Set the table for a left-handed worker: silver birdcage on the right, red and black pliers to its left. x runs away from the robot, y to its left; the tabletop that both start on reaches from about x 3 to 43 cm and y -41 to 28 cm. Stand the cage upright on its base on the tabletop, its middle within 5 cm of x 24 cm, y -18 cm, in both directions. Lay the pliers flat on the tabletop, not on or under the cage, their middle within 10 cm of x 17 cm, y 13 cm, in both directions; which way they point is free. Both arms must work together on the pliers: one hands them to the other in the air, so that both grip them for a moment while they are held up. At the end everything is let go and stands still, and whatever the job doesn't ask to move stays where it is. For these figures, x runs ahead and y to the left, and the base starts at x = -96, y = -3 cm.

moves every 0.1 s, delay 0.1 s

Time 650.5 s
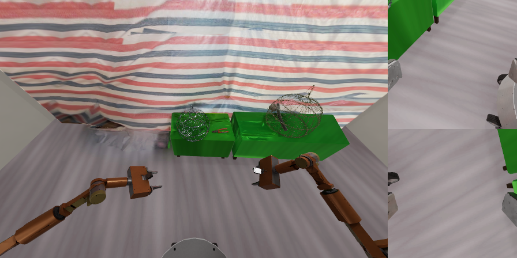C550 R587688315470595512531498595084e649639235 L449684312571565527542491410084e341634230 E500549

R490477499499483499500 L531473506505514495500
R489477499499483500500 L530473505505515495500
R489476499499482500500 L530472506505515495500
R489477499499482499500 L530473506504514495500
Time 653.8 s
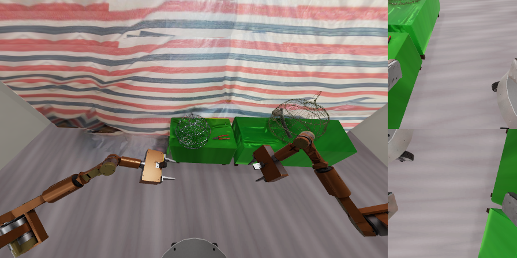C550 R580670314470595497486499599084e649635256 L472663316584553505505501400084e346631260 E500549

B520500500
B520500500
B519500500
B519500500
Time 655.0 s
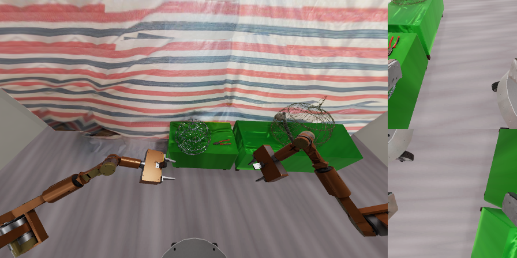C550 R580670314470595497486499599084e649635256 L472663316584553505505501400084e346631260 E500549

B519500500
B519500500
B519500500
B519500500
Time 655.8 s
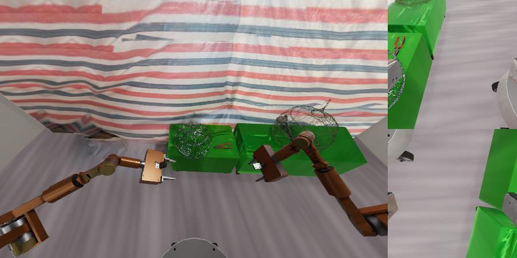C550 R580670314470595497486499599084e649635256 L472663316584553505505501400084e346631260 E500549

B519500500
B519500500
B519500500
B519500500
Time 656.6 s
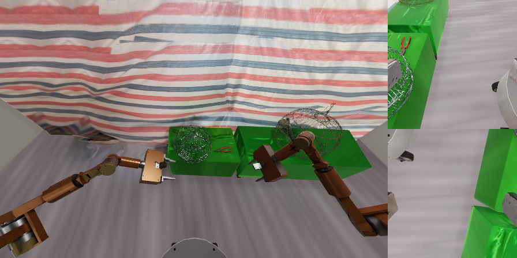C550 R580670314470595497486499599084e649635256 L472663316584553505505501400084e346631260 E500549

B519500500
B519500500
B519500500
B520500500
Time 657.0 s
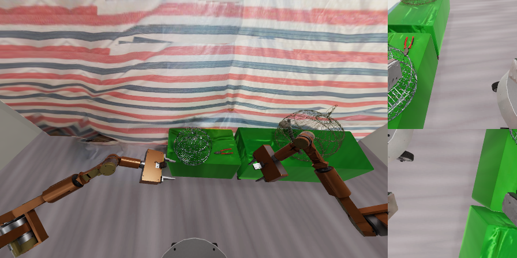C550 R580670314470595497486499599084e649635256 L472663316584553505505501400084e346631260 E500549

B520500500
B520500500
B519500500
B519500500
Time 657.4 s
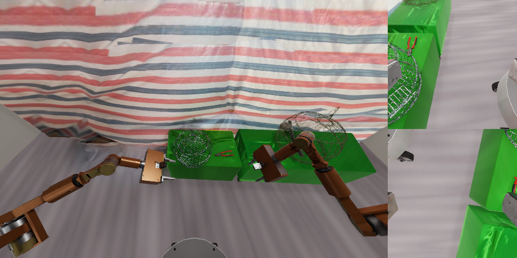C550 R580670314470595497486499599084e649635256 L472663316584553505505501400084e346631260 E500549

B519500500
B519500500
B519500500
B519500500
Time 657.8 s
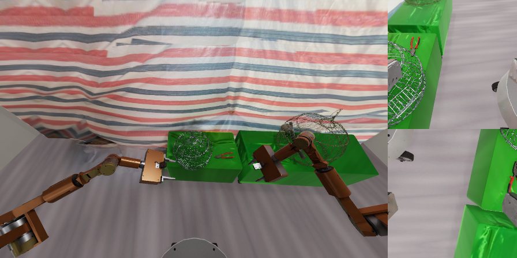C550 R580670314470595497486499599084e649635256 L472663316584553505505501400084e346631260 E500549

B519500500
B519500500
B519500500
B519500500
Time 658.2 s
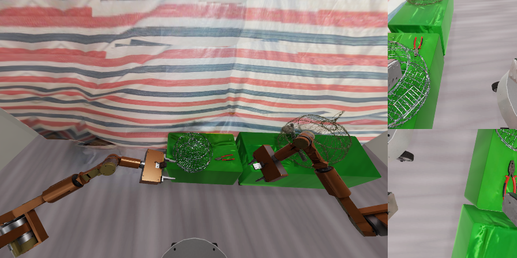C550 R580670314470595497486499599084e649635256 L472663316584553505505501400084e346631260 E500549

B519500500
B519500500
B519500500
B519500500
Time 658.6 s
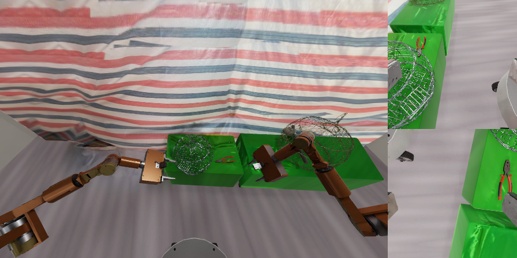C550 R580670314470595497486499599084e649635256 L472663316584553505505501400084e346631260 E500549

B519500500
B519500500
B519500500
B519500500
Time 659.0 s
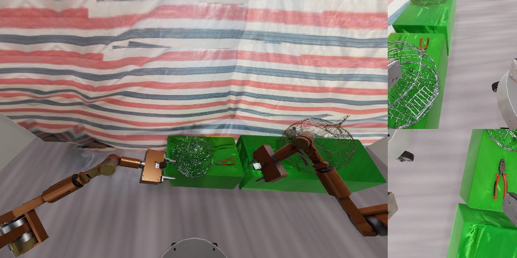C550 R580670314470595497486499599084e649635256 L472663316584553505505501400084e346631260 E500549

B519500500
B519500500
B519500500
B519500500
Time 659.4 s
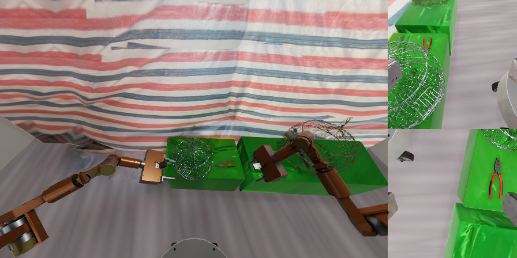C550 R580670314470595497486499599084e649635256 L472663316584553505505501400084e346631260 E500549

B519500500
B519500500
B519500500
B519500500
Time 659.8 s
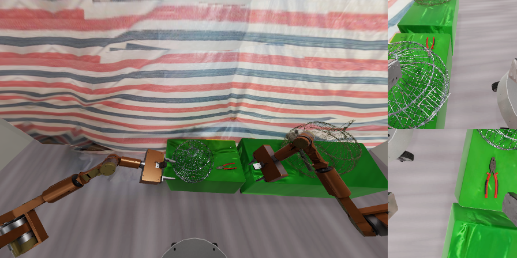C550 R580670314470595497486499599084e649635256 L472663316584553505505501400084e346631260 E500549

B519500500
B519500500
B519500500
B520500500
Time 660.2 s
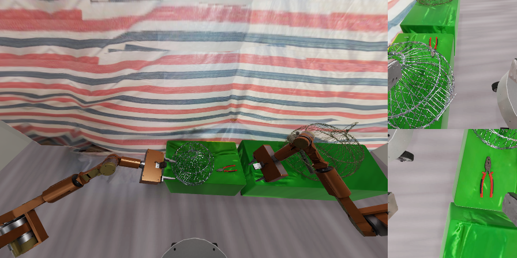C550 R580670314470595497486499599084e649635256 L472663316584553505505501400084e346631260 E500549

B519500500
B519500500
B519500500
B519500500
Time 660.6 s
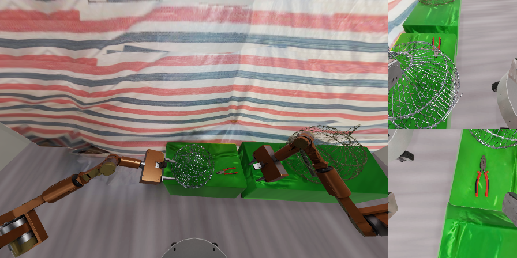C550 R580670314470595497486499599084e649635256 L472663316584553505505501400084e346631260 E500549

B519500500
B519500500
B519500500
B519500500
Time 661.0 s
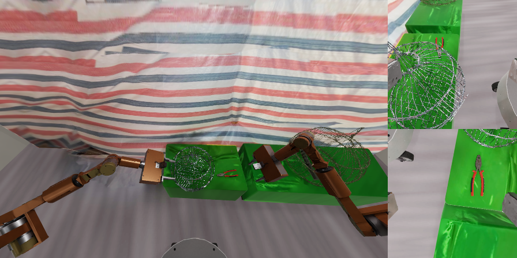C550 R580670314470595497486499599084e649635256 L472663316584553505505501400084e346631260 E500549

B520500500
B520500500
B520500500
B519500500
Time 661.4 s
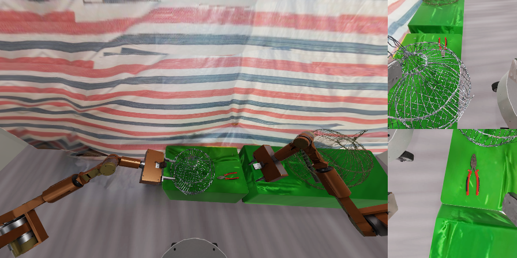C550 R580670314470595497486499599084e649635256 L472663316584553505505501400084e346631260 E500549

B519500500
B519500500
B519500500
B519500500
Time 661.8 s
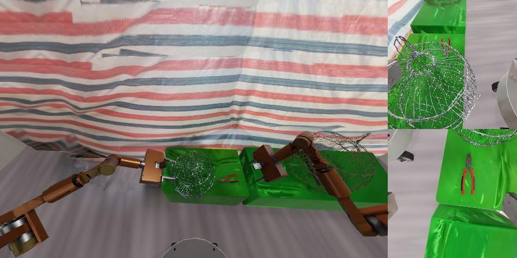C550 R580670314470595497486499599084e649635256 L472663316584553505505501400084e346631260 E500549

B519500500
B519500500
B519500500
B519500500
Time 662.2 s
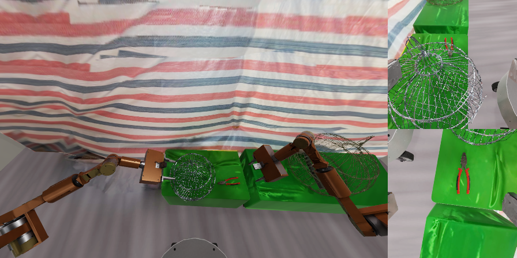C550 R580670314470595497486499599084e649635256 L472663316584553505505501400084e346631260 E500549

B519500500
B519500500
B519500500
B519500500
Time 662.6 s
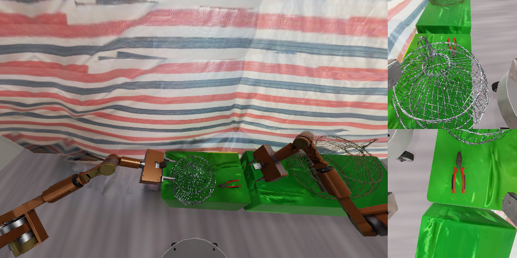C550 R580670314470595497486499599084e649635256 L472663316584553505505501400084e346631260 E500549

B519500500
B519500500
B519500500
B519500500
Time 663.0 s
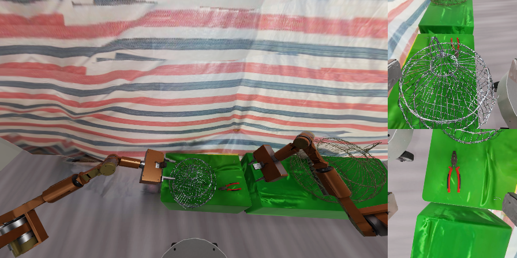C550 R580670314470595497486499599084e649635256 L472663316584553505505501400084e346631260 E500549

B519500500
B519500500
B519500500
B519500500
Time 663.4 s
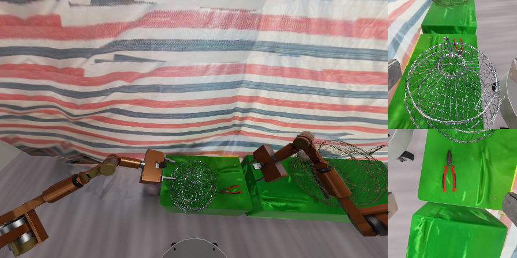C550 R580670314470595497486499599084e649635256 L472663316584553505505501400084e346631260 E500549

B519500500
B514500500
B509500500
hold
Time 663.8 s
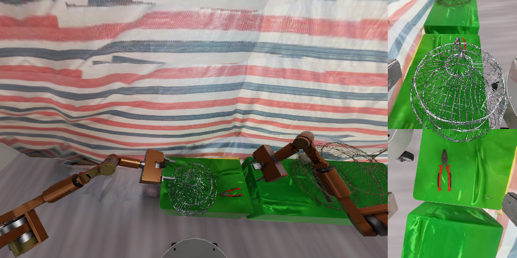C550 R580670314470595497486499599084e649635255 L472663316584553505505501400084e346631260 E500549

hold
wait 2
R497506502e498502499
R492525507499501502500e492506493
R487550510499502504500e486511485
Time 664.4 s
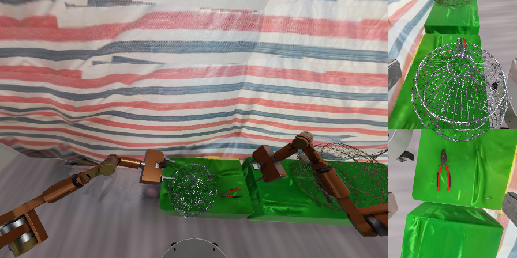C550 R579673315469595497486499599084e648635255 L472663316584553505505501400084e346631260 E500549

R486574508499503504500e481515477
R488592500499503502500e478517473
R492603488e476516470
R497603475500500498500e476514470
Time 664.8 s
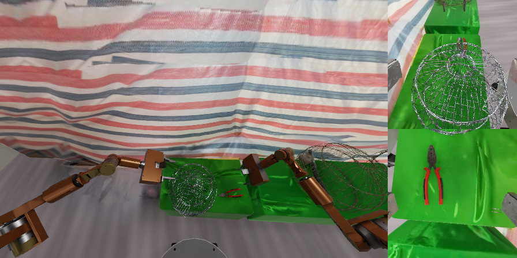C550 R574706318465594498490499599084e640641246 L472663316584553505505501400084e346631260 E500549

R501592466500499496500e479511472
R502571466500498496500e482508478
R502543476500498497500e489505487
R501517490e495502495
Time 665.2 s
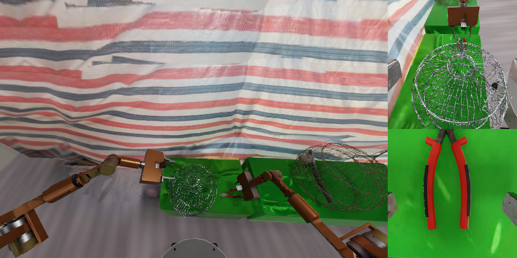C550 R575741305470595497488500599084e632645236 L472663316584553505505501400084e346631260 E500549

R500503499
hold
hold
hold
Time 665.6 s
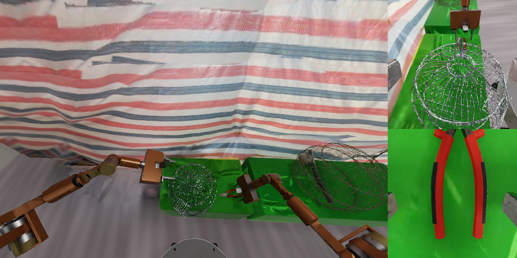C550 R575743304470595497487500599084e631646235 L472663316584553505505501400084e346631260 E500549

R499504503
R498508506
R498509505
R498509504
R499507501
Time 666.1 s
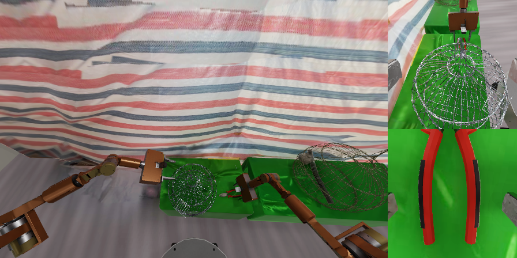C550 R575746306471596497487499599084e629646237 L472663316584553505505501400084e346631260 E500549

R500505501
R500504500
R500503500
R499501500499499500460
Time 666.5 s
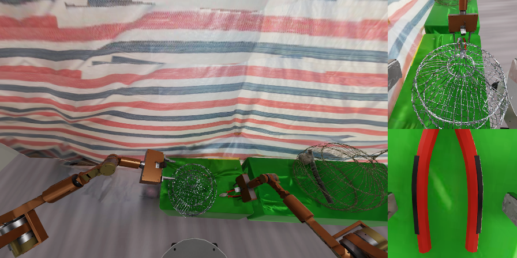C550 R575748307471596497487499599084e628646238 L472663316584553505505501400084e346631260 E500549

R499501500499499500460
R500500501500500500471
R500500500500500500486
R500500500500500500487
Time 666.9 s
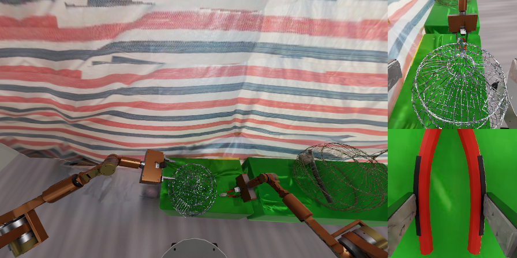C550 R574748307471596496487500599050e628646238 L472663316584553505505501400084e346631260 E500549

R500500500500500500487
R501494500
R502488501
R506476499
R511466498
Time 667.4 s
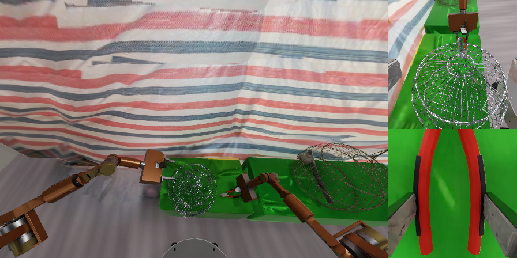C550 R575745306471596495486501599049e630646237 L472663316584553505505501400084e346631260 E500549

R513460495501502500490
R513458491500504500490
R513457484500506500490
R511455481500508500490
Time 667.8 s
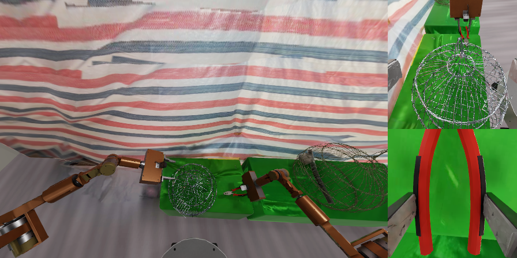C550 R579728304470596498491500600049e638644231 L472663316584553505505501400084e346631260 E500549

R511454478500508500490
R512453479500508500490
R512453479500508500490
R511454479500508500490
